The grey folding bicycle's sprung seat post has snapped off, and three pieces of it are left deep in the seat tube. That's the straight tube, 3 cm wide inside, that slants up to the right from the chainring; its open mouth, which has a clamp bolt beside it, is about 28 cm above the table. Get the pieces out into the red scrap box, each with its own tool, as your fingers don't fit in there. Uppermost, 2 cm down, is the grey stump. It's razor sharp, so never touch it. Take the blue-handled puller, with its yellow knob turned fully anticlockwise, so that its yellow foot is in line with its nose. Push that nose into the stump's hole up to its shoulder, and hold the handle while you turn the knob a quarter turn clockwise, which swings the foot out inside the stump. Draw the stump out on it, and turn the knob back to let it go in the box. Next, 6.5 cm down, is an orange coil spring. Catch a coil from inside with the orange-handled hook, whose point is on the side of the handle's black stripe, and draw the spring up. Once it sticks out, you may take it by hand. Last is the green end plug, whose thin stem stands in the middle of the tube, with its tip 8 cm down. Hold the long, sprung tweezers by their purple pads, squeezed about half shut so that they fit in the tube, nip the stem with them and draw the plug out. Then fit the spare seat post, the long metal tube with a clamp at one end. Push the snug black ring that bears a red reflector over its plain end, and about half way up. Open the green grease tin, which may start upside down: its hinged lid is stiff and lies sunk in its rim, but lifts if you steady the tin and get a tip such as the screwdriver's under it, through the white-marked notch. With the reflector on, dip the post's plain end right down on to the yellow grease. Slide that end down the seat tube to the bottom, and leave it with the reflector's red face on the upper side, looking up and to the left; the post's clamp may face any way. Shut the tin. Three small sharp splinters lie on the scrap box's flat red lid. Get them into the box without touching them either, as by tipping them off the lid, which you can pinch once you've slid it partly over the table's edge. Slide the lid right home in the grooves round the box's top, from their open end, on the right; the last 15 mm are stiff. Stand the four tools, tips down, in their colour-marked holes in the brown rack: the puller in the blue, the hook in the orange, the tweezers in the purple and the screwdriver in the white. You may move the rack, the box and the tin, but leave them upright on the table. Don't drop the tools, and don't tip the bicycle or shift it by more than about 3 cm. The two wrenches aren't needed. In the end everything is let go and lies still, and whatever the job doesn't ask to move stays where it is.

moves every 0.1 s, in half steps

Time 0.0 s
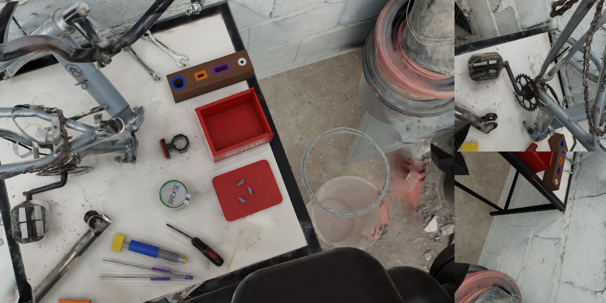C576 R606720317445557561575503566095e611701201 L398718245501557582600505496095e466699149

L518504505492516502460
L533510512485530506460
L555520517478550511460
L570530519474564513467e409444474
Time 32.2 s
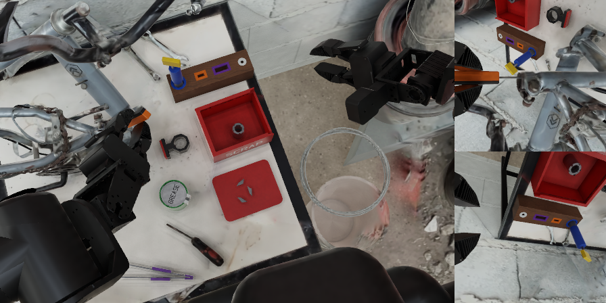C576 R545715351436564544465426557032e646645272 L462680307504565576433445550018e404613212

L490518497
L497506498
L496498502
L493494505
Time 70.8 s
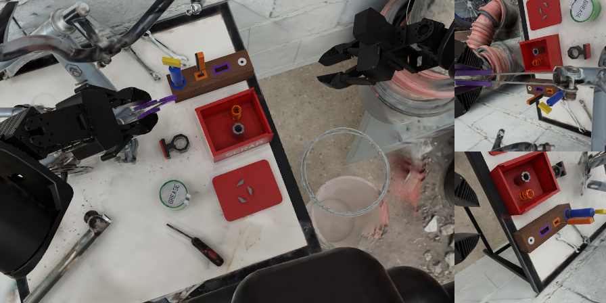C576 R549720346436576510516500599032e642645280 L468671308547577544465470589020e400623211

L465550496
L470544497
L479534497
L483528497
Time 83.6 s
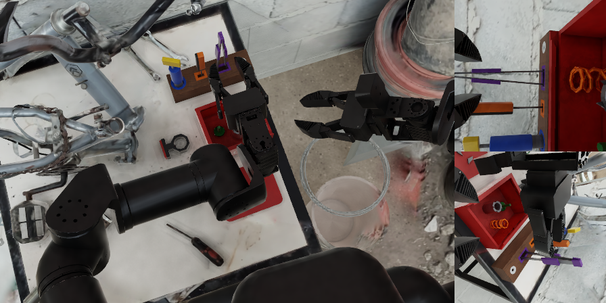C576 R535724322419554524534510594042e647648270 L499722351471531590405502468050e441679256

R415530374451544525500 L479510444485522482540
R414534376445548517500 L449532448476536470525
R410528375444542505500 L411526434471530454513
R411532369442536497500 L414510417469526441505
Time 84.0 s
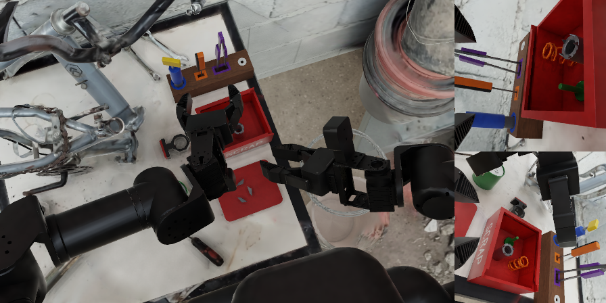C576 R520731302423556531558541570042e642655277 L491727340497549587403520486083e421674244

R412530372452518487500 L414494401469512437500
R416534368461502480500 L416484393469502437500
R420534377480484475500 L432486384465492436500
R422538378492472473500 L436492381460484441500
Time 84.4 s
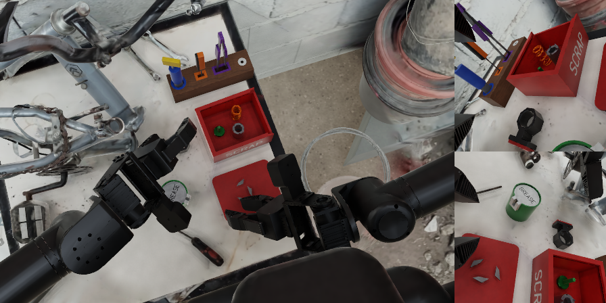C576 R504738277435573518569548554042e622671291 L474726319527563573421558479084e401663214

R429544393511464472500 L457500386454480447500
R434544401525458473500 L461512395449476453500
R451544440519472483500 L472520411446476458500
R464538478508488493500 L475528426444474461500
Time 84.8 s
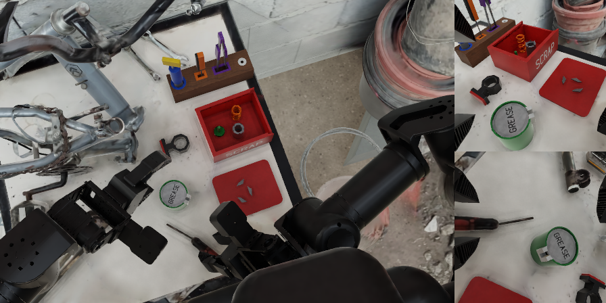C576 R490748258445583512560529575042e594681298 L466729294543575550455566440084e398655195

R488528500 L476530445444468466500
R497510498 L477534455443466468500
L483534465444464466500
L484534475444462469500
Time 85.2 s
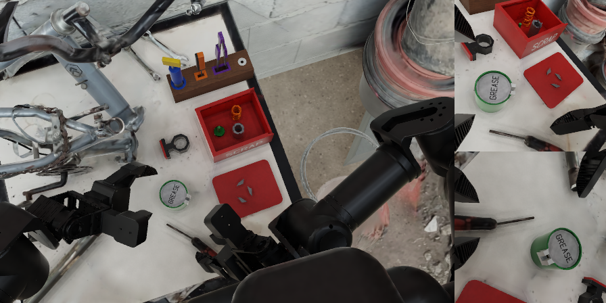C576 R489750257446583512560528575042e591682298 L463736285553579530489541410084e398655195

L489530482445460471500
L493526487447460472500
L496520495457466478500
L496516500465472485500
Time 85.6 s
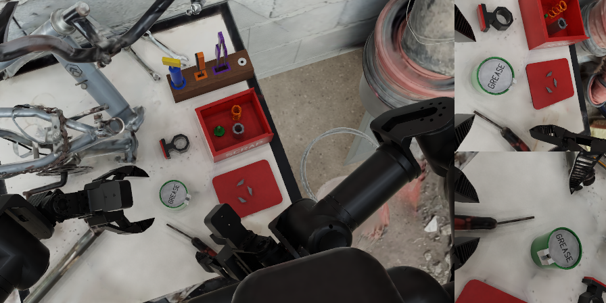C576 R489750258446583512560528575042e591683298 L461740283560578518516510402084e398656198

L508520502480484491500
L519526506491494495500e502506529
L517520503e502502522
L504506500
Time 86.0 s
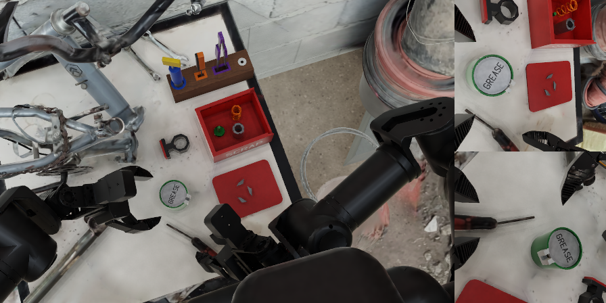C576 R489750258446583512560528575042e591683298 L464744284563577515524500403084e399658202

hold
hold
hold
R488524505 L516516504
R476546510 L531534511
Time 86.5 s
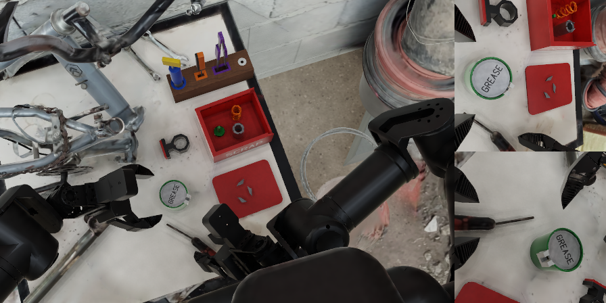C576 R488753258446583512559528575042e590683298 L465746285563576516524500403084e399659204

R479548509 L541548509
R482536508 L537552507
R489518503500502500466 L530542503
R496504502500502500465 L521530500
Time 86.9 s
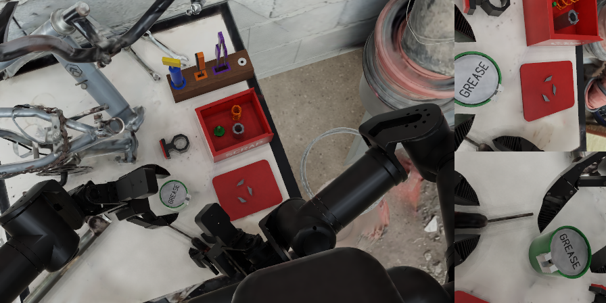C576 R485759259446583512560528575035e587686297 L472753286563576515524500403084e401663210

R500500500500500500473 L509516500499500502461
R500500500500500500487 L503508499499500502461
R500500500500500500487 L501502498500500500466
R500500500500500500487 L503500499500500500482
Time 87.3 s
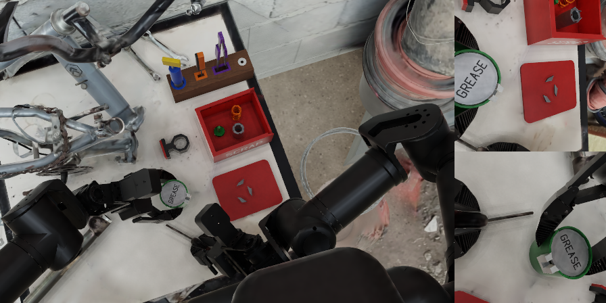C576 R485759259446583513560528575021e587686297 L473755287562577515524500403062e401664211

L501500498500500500484
L501500498500500500484
L501500498500500500484
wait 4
R512478495
R525454489
R543444492493492501490
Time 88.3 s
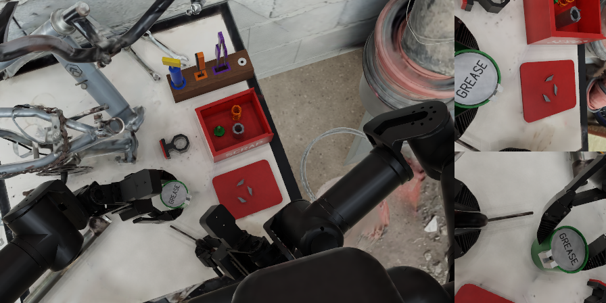C576 R489754257446584511559528576021e591682298 L473755286562577515524500403062e401664211

R556446502488486500490
R567450552484482500490
R568450580477480501490
R546460597486488501490
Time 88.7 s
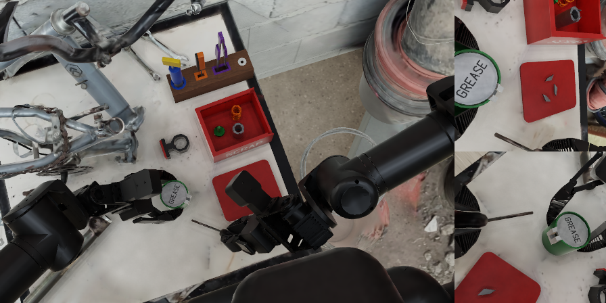C576 R502745266447584491549539578021e607666302 L473755286562577515524500403062e401664211

R525472578492494502490
R499502543
R480522528
R484518505
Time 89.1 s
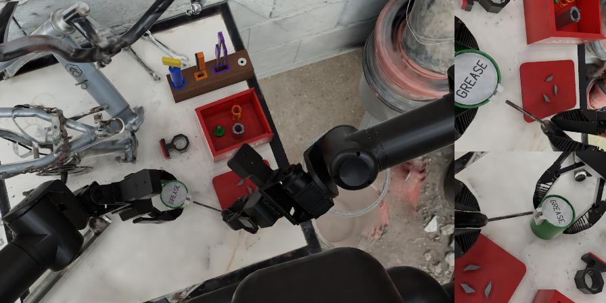C576 R502746274446584488547542578021e609660303 L473755286562577515524500403062e401664211

R496506502
hold
hold
R494500506501500498490
R491502508
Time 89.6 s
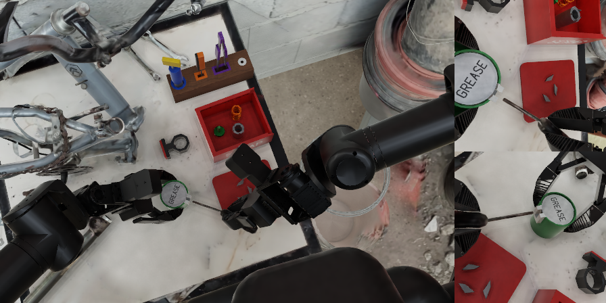C576 R501747274447584488548541578021e608661303 L473755286562577515524500403062e401664211

R485502510
R483502509
R488506505
R494510503
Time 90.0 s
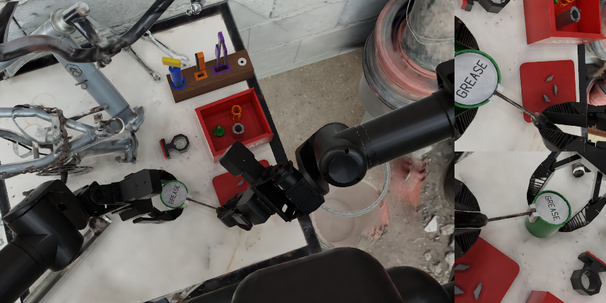C576 R499748275447584488548541578021e605661304 L473755286562577515524500403062e401664211

R495510502
R496506500
R492502502
R489500503
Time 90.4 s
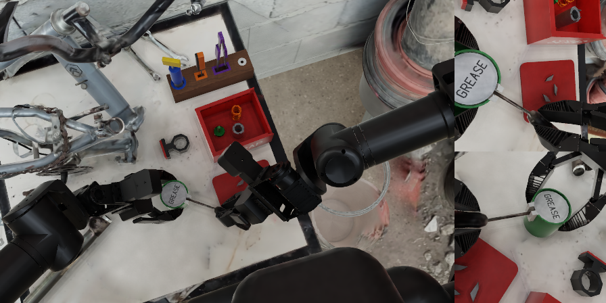C576 R498749276447584488548541578021e604662304 L473755286562577515524500403062e401664211

R492500502
R496498502
hold
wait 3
R482498508501500498490
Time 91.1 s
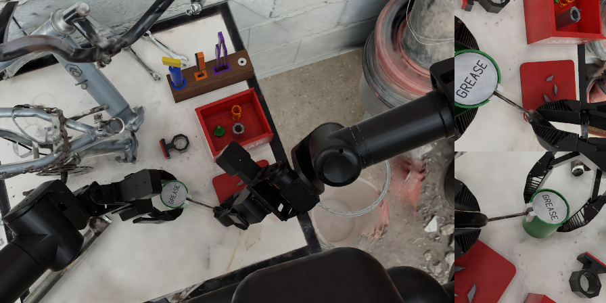C576 R497749276448584488548541578021e602662305 L473755286562577515524500403062e401664211

R465498513
R453498517501498498490
R455498518502498497490
R472488514496500482490
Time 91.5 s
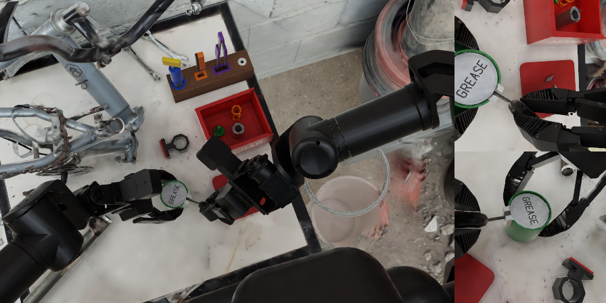C576 R490749278449585488548540578021e595662307 L473755286562577515524500403062e401664211

R490482506492500470490
R492466507490498465490
R489458507488498461490
R482452511489498462490
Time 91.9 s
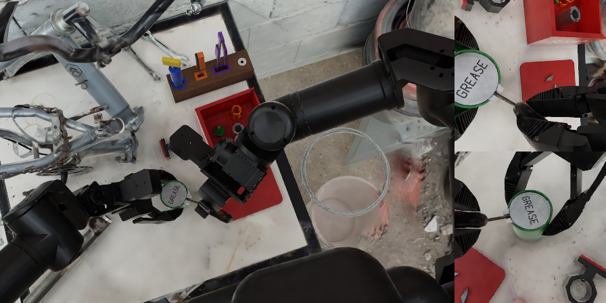C576 R489743278477595478559531574021e577653310 L473755286562577515524500403062e401664211

R480452512488500464490
R480462512490500469490
R485474514493500475490
R491488511498500487490e470504492
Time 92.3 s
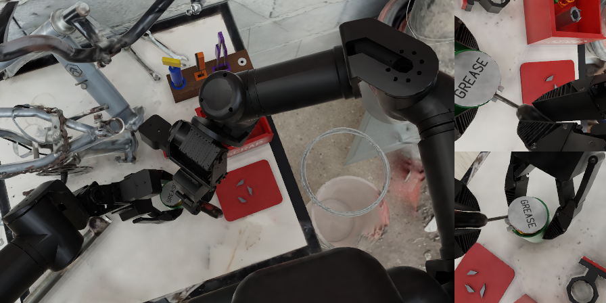C576 R486736279496596472564524573021e562647309 L473755286562577515524500403062e401664211

R497498510e497510498
R510508494504502514490
R524516490510500526490
R536524481513498542490
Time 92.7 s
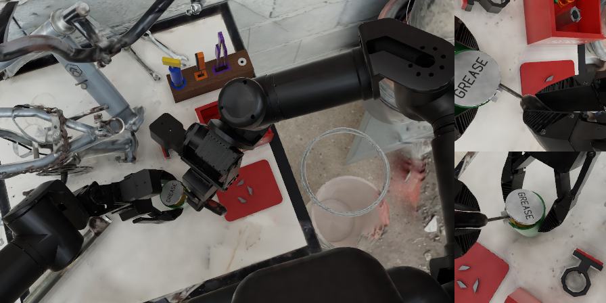C576 R488738281483596479562527574021e573650310 L473755286562577515524500403062e401664211

R534526473514498552490
R536530470513498554490
R529530468515496555490
R520532468514498552490
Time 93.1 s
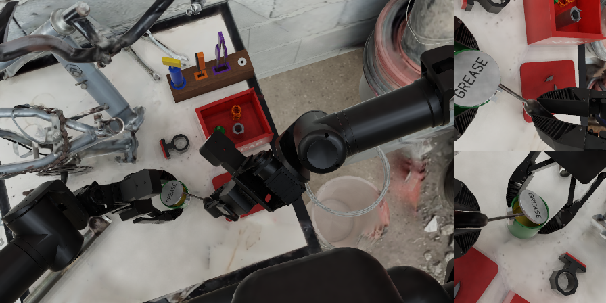C576 R492744280447584491547538579021e600661306 L473755286562577515524500403062e401664211

R515534465513498551490
R511528469509498537490
R512522475504500525490
R503510486502500513490
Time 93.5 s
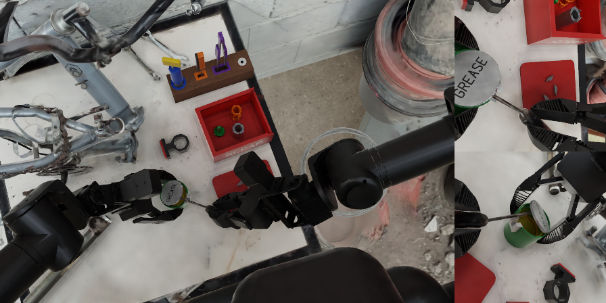C576 R493748276428569496537542583021e612669298 L473755286562577515524500403062e401664211

R506508490
R485500503502500505490
R470502508504500514490
R464498512504500514490
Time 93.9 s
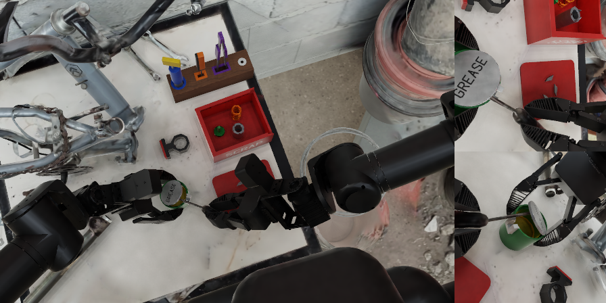C576 R491749276424565497534544583021e612671298 L473755286562577515524500403062e401664211

R465494510503500511490
R466480511503500506490
R472474509
R483478506
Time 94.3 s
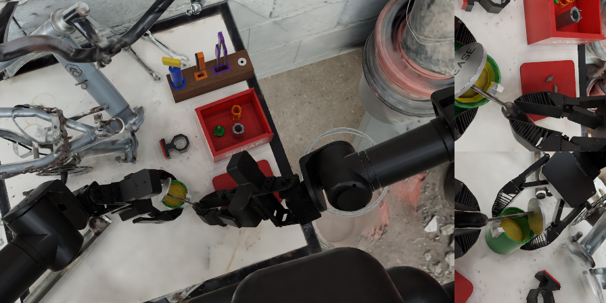C576 R486747278422563498533544584021e609672298 L473755286562577515524500403062e401664211

R490486501
R497494498
R497494498
R497494498
R497494498
R497496501
R497496501
hold
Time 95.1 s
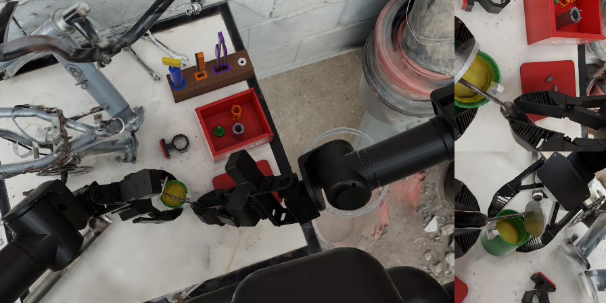C576 R485746278422562498533544584021e609672299 L473755286562577515524500403062e401664211

hold
hold
hold
R526494490 L500500500500500500523
R554488482 L500500500500500500523
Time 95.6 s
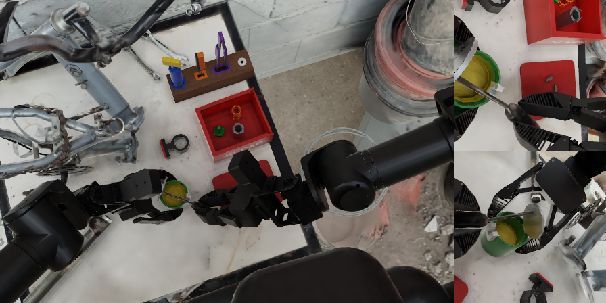C576 R487744277421561499532543584021e611671298 L473755286562577515524500403069e401664211

R565490486501496498490 L500500500500500500520
R557488497507490499490 L499500502500500500509
R544476536526476503490 L473494494
R539466566540462507490 L447486488
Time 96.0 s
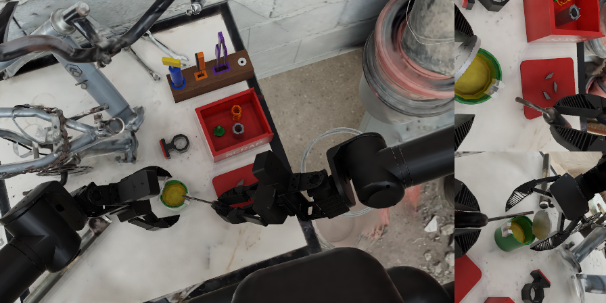C576 R497739280420559495519533592021e621663295 L471754285563576514523499403084e401663209

R533458588551458508490 L417480485
R535462589555456504490 L406476484
R532464585556456499490 L414474486502496501500
R529466587557458497490 L430474490503492499500
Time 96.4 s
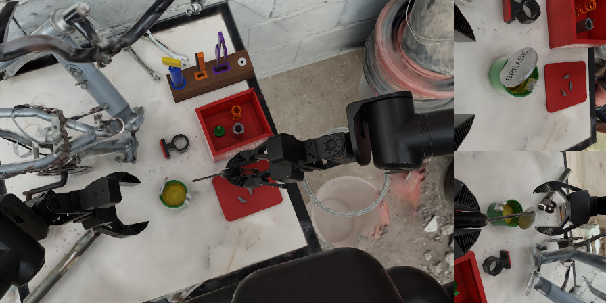C576 R502730296420559491485495599021e627653294 L455750281563576515525499403084e399658199

R527470586559458497490 L467448493506472494500
R526472588559460497490 L491424492509454492500
R524476592559462494490 L511400485512444486500
R523480593561464493490 L513392485512438484500
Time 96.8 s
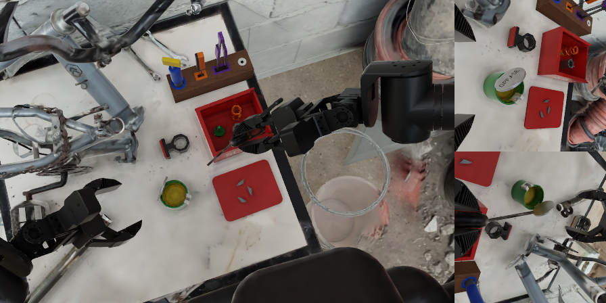C576 R506723313424564493456455577021e628647294 L452734280558570542557502418084e399649182

R521482597563468494490 L512394484511438485500
R521486597562470492490 L513398485511442485500
R519490600563472490490 L512422486509458489500
R516492601565474491490 L510446490506472494500
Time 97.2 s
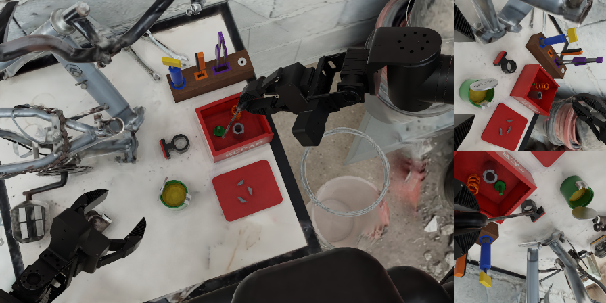C576 R509720329427568505440432542021e626643296 L454718278545562564582500442084e405640165

R515496600568478490490 L506474494502486497500
R514498597569482488490 L502492497
R509500590567484487490
R507502585568486486490
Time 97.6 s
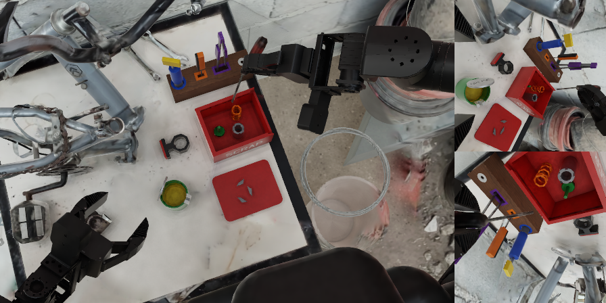C576 R511718351430564531430429489021e623641298 L455715277543560567585500447084e406639162

R505506572569488484490e489512507
R502508561568490481490e486518508 L497500501
R497512542564492476490
R494512531563492474490
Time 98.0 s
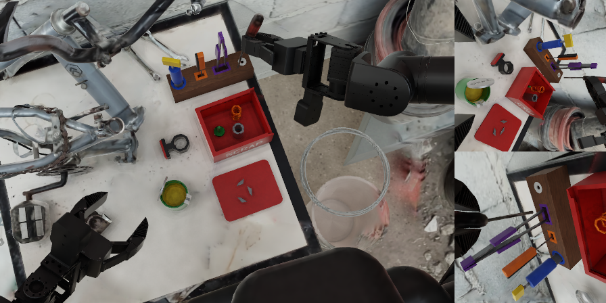C576 R510717364436552556423456453021e619643300 L455715277542561567585500447084e406639162

R493514517553490475490
R497516510546492475490
R504530509524496486490
R506550501505500496490
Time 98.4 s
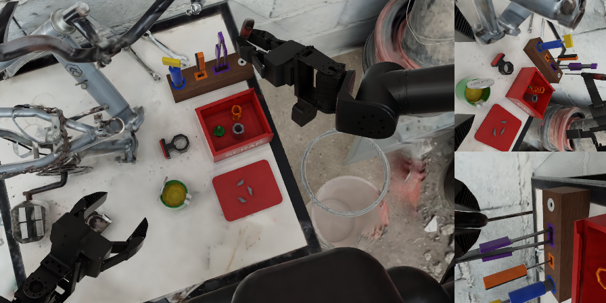C576 R508720365438544565423480440021e614645303 L455715277542561567585500447084e406639162

R510538503
R506518501
R504502505
R505502503
R505502503
R505502503
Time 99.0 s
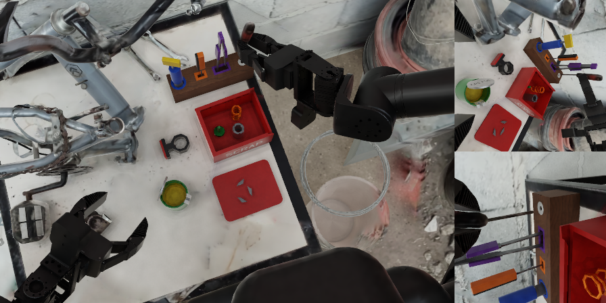C576 R509724366439544566422480441021e613648304 L454715277542561567585500447084e406639162

R505502503
R503502502
hold
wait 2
R503510499498502499490
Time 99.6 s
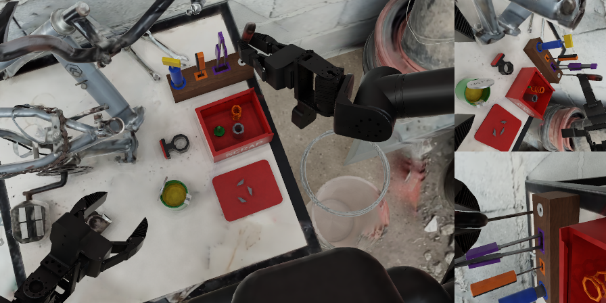C576 R510724366439544566422480441021e613648304 L454715277542561567585500447084e406639162

R505520498497506501490
R503524499
R499524497
R498512499
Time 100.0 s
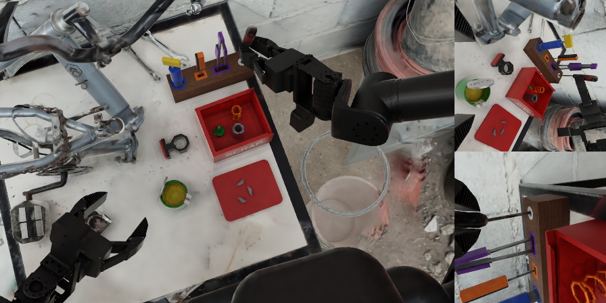C576 R510728366441545567420479443021e612650304 L454715277542561567585500447084e406639162

R498504499
hold
hold
R498516499
R498532499
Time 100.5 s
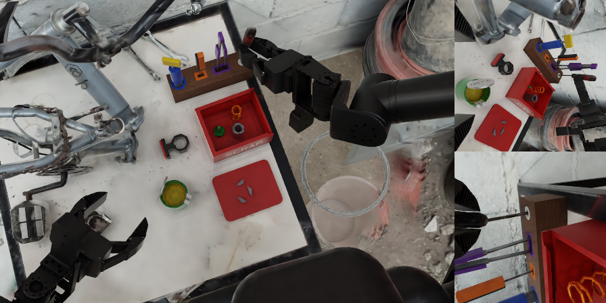C576 R510730366441545567420479443021e611651304 L454715277542561567585500447084e406639162

R501540498
R501536498501502498490
R501526498
R501522498
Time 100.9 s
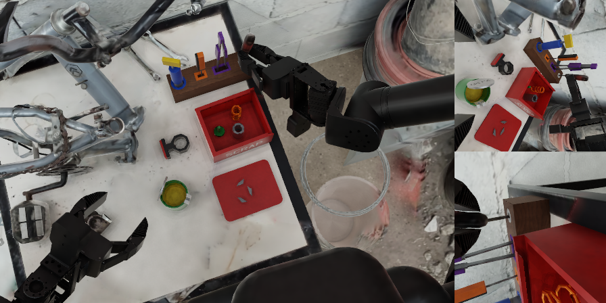C576 R510736366441545568420480444021e608655305 L454715277542561567585500447084e406639162

R502512501
R500506500
hold
hold
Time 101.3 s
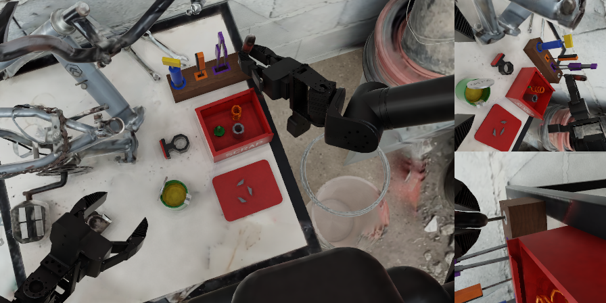C576 R510737366442545568420480444021e608656305 L454715277542561567585500447084e407638161

R501500498500500500514 L494490474504514505472
R501500498500500500511 L489480446507528511472
R500500500499500502509 L476472413515542522476
L473464393521556528489
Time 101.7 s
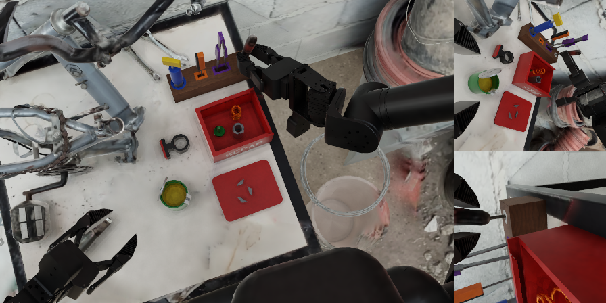C576 R510737366441545568420480444030e609655304 L453709264553560561567514428057e413633152

R519488479 L466470393528556532500
R537472459 L463474408534552533500
R557456445496492495530 L463482426538550535500
R566446441493484492530 L462488442538548538500e518534476
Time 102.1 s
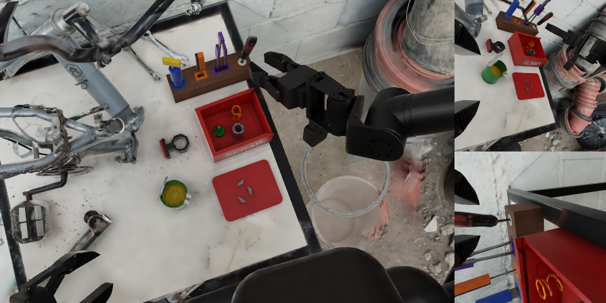C576 R519732357440547565421481441045e619650300 L447704246560560553528547416056e422631143

R549432426493462489523 L465496460542546540500e506548485
R524432405491442488509 L464498475545544539500
R473446402501432487500 L468506487545544539500
R432468402507430488500 L470514497544544541500
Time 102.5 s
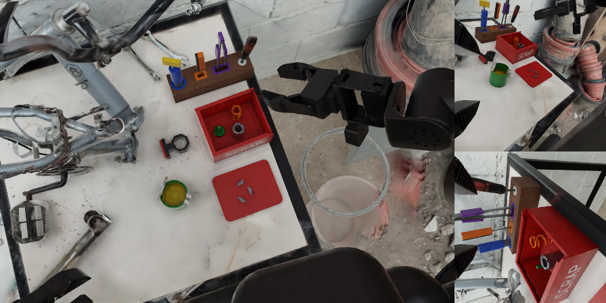C576 R522722341426555539445484418060e632639290 L441704240560561552490571430056e422640142

R404498406510428483500 L473522508540548543500
R398514424515428478500 L474526517537550544500
R394530444518430471500 L477532528533552544500
R395542462520436468500 L481540533530552545500
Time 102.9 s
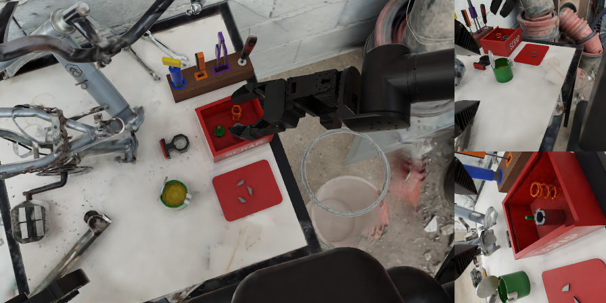C576 R499726323426568501497499400060e608632304 L435713243558568545441573465056e415653150

R395562475521440463500 L483546539523554545500
R397580483519444458500 L486550541517556544500
R419584493508460461500 L488554541511560545500
R440580501500476468500 L489560540506562547500
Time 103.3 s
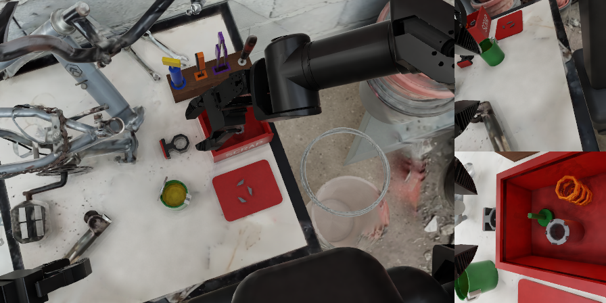C576 R482739318447584486531504405060e575631311 L432723249551580534416555497056e408657162

R465568505497492480500 L488562537498562547500e447438598
R473552499500498491500 L487564532493560549500e452430613
R491530500 L484566525489560549500
R497512498e505524503 L481564521489558549500
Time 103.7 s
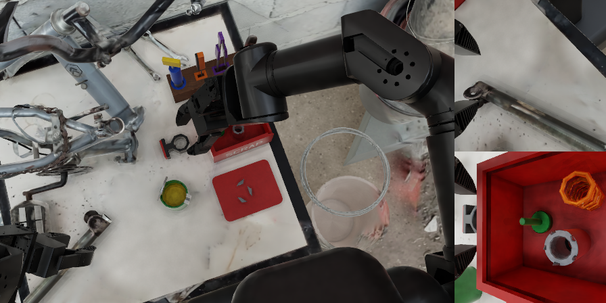C576 R477750318456589484536501407060e562638309 L426737258525596511410519539056e398644187

Re516520504 L478558519487556548500
R497498498 L478554515485554547500e503458637
R498498496 L484550507489534531500
L490548501495516513500
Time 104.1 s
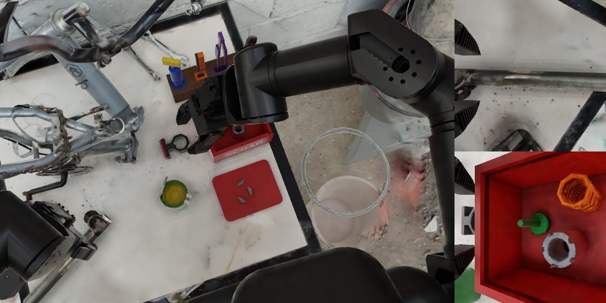C576 R477750319456588484535501406060e564640310 L423747262501600501423501563056e398637209

L495530497498504503500
Re508510502 L499512497
Re508510502
hold
